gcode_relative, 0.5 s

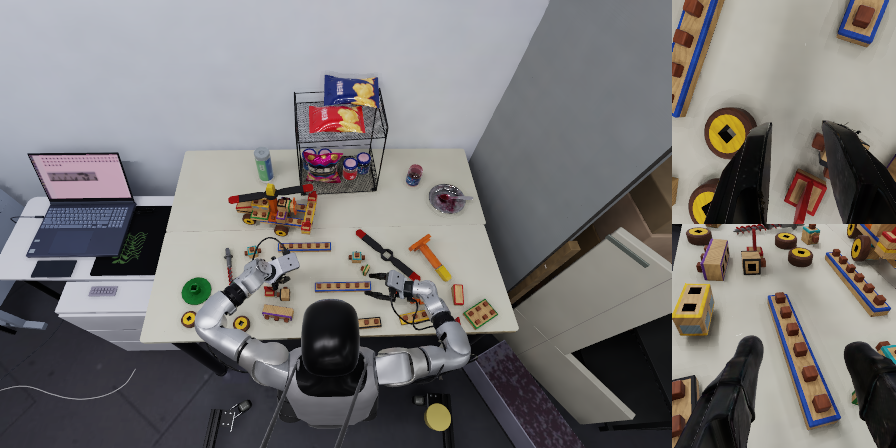R 279 -125 110, 26 91 -33, 97 -24 10, 44. L 321 146 92, 31 -39 -87, -91 -38 -16, 28. Camera -157 8 1169, 53 -2 -85, -1 -100 2

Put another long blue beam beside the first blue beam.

T1 G91 G1 X-5.4 Y-9.1 Z8.4 A4.6 B-5.2 C-4.6 S45.5
T2 G91 G1 X27.7 Y-15.5 Z4.7 A-10.6 B-7.8 C16.9 S28.0
